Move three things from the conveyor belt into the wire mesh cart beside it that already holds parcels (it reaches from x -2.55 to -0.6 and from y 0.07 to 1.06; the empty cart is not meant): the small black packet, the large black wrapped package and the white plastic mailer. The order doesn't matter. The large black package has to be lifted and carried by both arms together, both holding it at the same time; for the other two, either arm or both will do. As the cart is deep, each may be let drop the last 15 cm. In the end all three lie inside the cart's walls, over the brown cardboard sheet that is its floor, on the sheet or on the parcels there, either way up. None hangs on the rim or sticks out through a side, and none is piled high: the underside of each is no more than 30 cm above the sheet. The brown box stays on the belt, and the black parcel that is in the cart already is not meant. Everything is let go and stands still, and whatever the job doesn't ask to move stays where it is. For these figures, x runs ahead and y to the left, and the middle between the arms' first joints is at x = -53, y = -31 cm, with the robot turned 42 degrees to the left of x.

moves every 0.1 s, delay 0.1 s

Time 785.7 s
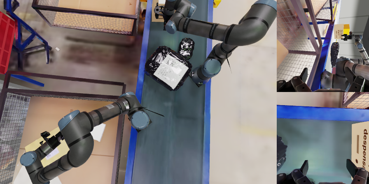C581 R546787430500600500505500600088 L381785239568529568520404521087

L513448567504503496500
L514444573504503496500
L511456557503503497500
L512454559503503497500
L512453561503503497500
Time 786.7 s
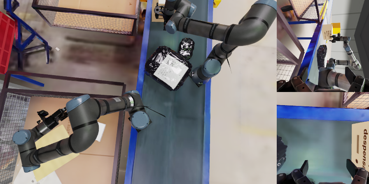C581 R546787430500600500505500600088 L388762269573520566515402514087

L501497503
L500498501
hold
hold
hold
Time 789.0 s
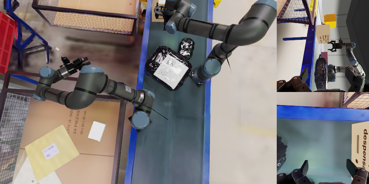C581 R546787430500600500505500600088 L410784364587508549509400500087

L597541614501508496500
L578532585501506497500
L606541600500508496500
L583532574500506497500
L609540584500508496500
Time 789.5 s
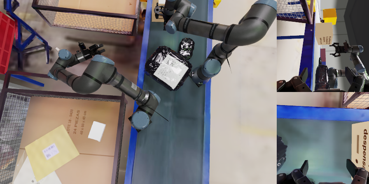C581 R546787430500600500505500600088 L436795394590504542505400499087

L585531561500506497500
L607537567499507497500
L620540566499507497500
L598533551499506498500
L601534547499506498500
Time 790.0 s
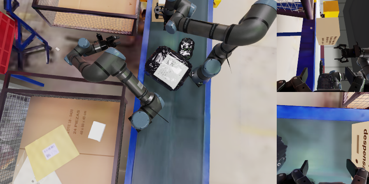C581 R546787430500600500505500600088 L468805415593501536502400499087

L591530537499505498500
L575525528499504498500
L553519519499503499500
L532513511
L517508505
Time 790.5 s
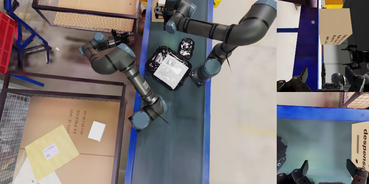C581 R546787430500600500505500600088 L489812423595500532500400500087

L509505502
L504504501
L502503500
L501502499
hold
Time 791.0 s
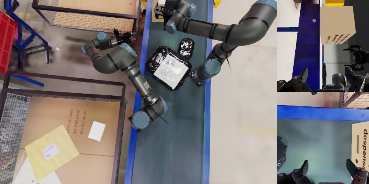C581 R546787430500600500505500600088 L492813425595500531500400500087

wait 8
R505499497
R521498486499503498500
R545497471499506496500
R573499453498510494500
R599503437497513492500
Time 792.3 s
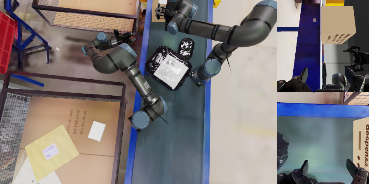C581 R552786426502600500508500600088 L492813424595500531500400500087

R619512424497516491500
R597512439498513492500
R604522435498514492500
R607532433498515491500
R584528447499512493500
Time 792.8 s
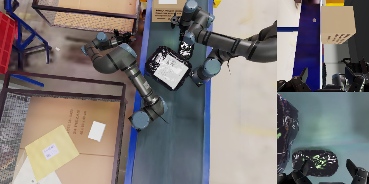C581 R584789406510599496523502597088 L492813424595500531500400500087

R587535446499512492500
R583539449499512492500
R577541452499511492500
R562535462499509494500
R542526474500506496500
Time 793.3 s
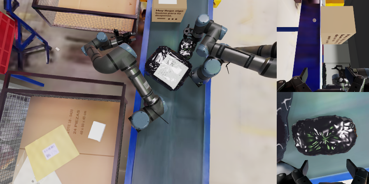C581 R607799391517598493534501594088 L492813424595500531500400500087

R525516485500504498500
R513509492
R506504496
R503502498
R502501499
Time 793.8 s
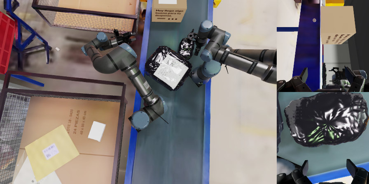C581 R615804386519598492538500592088 L492813424595500531500400500087

hold
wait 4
R500506501500498499500 L505500502500502500500
R500512502500497499500 L511500504500503500500
R500517503500495499500 L516501506500505500500
R500521503500494500500 L521502506500506499500
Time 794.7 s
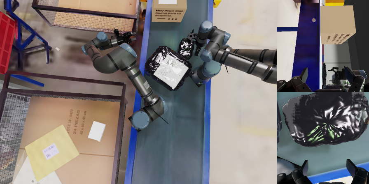C581 R615806386520598493537500593088 L494813425595500530500400500087

R500523504500494500500 L522502507500506499500
R500524504500494500500 L523502507500507500500
R500524504500494500500 L524501507500507500500
R501521503500495500500 L521501506500506500500
R495517503 L515501504500504500500
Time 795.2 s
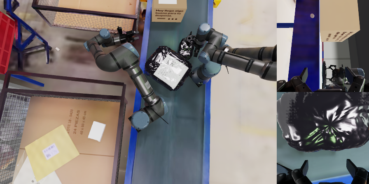C581 R615812387520598494532500595088 L500813427597500524500400500087

R489513504500500501500 L510501502
R484510505 L505501500
R480508505500503502500 L503501500
R478507505500504502500 L501502499
R477506505501504503500 L501502499
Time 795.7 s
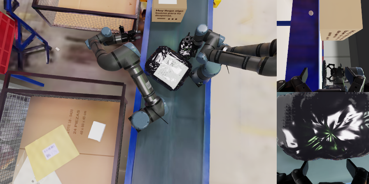C581 R612816388519598494531500595088 L502813428598500521500400500087

R475504506501504503500
R475503507501504503500
R475502508501504503500
R475501509501504503500
R475500509501505503500
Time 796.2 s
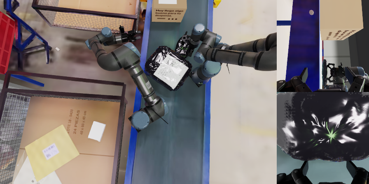C581 R605818390516598494536500593088 L503813428598500521500400500087

R475500509501505504500
R474500509502505504500
R478500507501504503500
R478500508501503503500
R479500508501502502500
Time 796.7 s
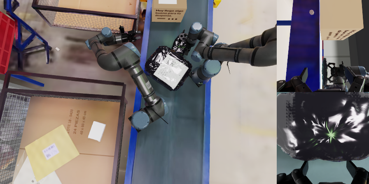C581 R598818393513599494540500591088 L503814427598500521500400500087

R477500510501501502500
R477500510501501502500
R476500511501501503500
R476500511501501503500
R476500511501501503500
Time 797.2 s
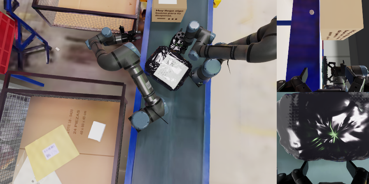C581 R592818396511599495542500591088 L503814427598500521500400500087

R479499509
R479499510
R479499510501500502500
R478500511
R477500511
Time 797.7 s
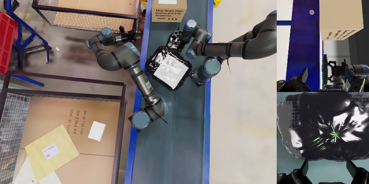C581 R586818399509600496542500591088 L503814427598500521500400500087

R476500511501500502500
R476500511
R476500511501500502500
R479500510
R479500510501499502500
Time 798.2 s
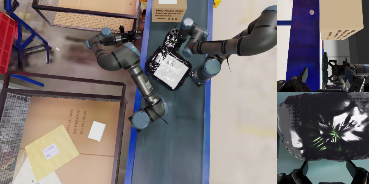C581 R579818402507600497542500591088 L503814427598500521500400500087

R479500510
R478500511501498502500
R477499511
R477499511
R476499511500498502500
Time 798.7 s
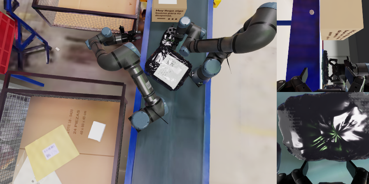C581 R573818405506600498541500591088 L503814427598500521500400500087

R476500512
R479500510
R479500510501498502500
R480500510
R479500510501497501500
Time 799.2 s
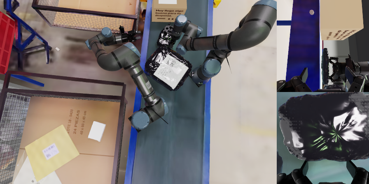C581 R567818409504600498540500592088 L503814427598500521500400500087

R477500511501497501500
R477500511500497501500
R476500511500497501500
R476500511500497501500
R479500510500497501500
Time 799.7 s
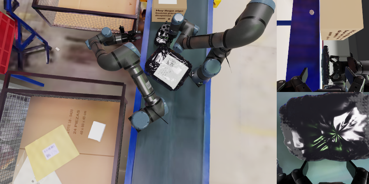C581 R561818412503600499537500593088 L503814427598500521500400500087

R479499509500497501500
R479499509501496501500
R478499510501496501500
R477500510501496501500
R476500511500496501500
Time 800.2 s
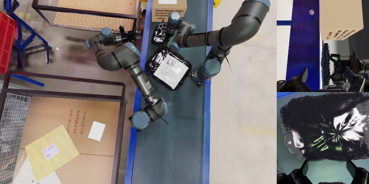C581 R555818415503600499534500594088 L503814427598500521500400500087

R476500511500496501500
R476500511500496501500
R479500509500496501500
R479500508500496501500
R479500508500495501500
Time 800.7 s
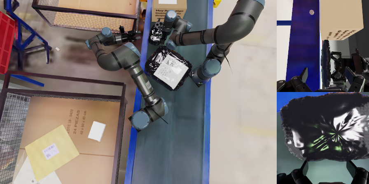C581 R548818418502600500531500595088 L503814427598500521500400500087

R478500508500495501500
R477500509500494501500
R476500509500494500500
R476500509500494500500
R476500509500494500500
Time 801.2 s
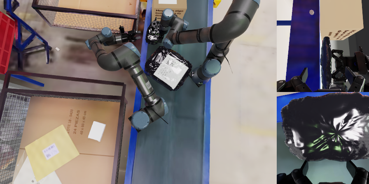C581 R542818421501600500525500597088 L503813427598500521500400500087

R479500508500495500500
R480500507500495500500
R482500506500495501500
R483500506500495501500
R484500505500495501500
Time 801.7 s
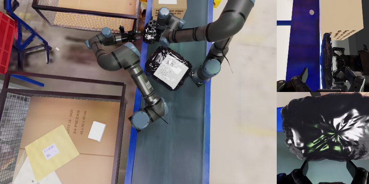C581 R537818423501600500521500598088 L503813427598500521500400500087

R485500504500496500500
R486500504500496500500
R487500503500496500500
R488500503500496500500
R490500503500497500500
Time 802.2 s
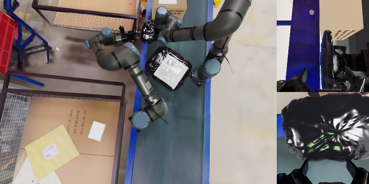C581 R532818425501600500516500599088 L503813427598500521500400500087

R491500503
R491500503500498500500
R492500502
R492500502500497500500
R493500502
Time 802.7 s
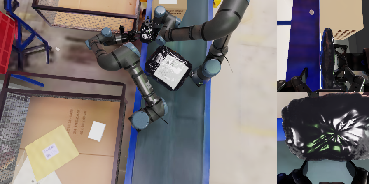C581 R530818426501600500514500599088 L503813427598500521500400500087

R494500501
R494500501
R495500501
R495500501500498500500
R495500501
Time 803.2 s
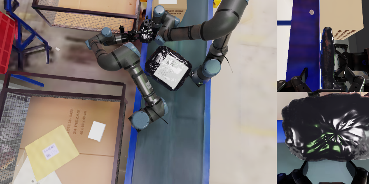C581 R529818426501600500513500599088 L503813427598500521500400500087

R495500501
R495500501
R495500501
R495500501500498500500
R495500501
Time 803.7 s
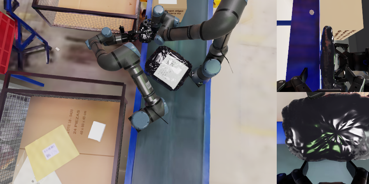C581 R528818427501600500512500599088 L503813427598500521500400500087

R495500501
R496500501
R497500500
R498500500
hold
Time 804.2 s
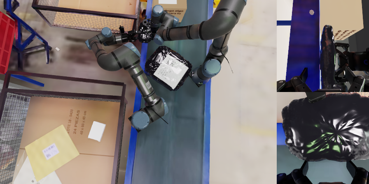C581 R526818427501600500510500600088 L503813427598500521500400500087

hold
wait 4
L500500500500500500460
L500500500500500500460
L500500500500500500460
hold
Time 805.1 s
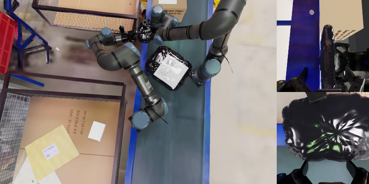C581 R526818427501600500510500600088 L503813427598500521500400500074

L500500500500500500460
L500500500500500500460
L500500500500500500460
L500500500500500500460
L500500500500500500463
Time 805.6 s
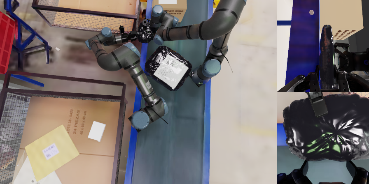C581 R526818427501600500510500600088 L503813427598500521500400500034

L500500500499500500468
L500500500499500500468
L500500500500500500469
hold
hold
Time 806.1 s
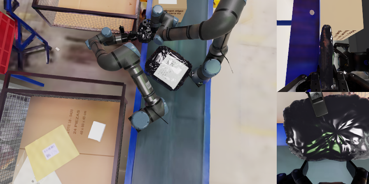C581 R526818427501600500510500600088 L503813427598500521500400500031

hold
hold
R506480500 L500485500
R512460499 L500470500
R523440498 L498450501
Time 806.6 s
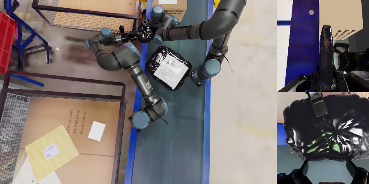C581 R527817427501600500510500599088 L503812427598500521500400500031

R532425497 L495435501
R540418497 L487424496
R533436497 L488438496
R536434497 L481435492
R526453498 L485453493
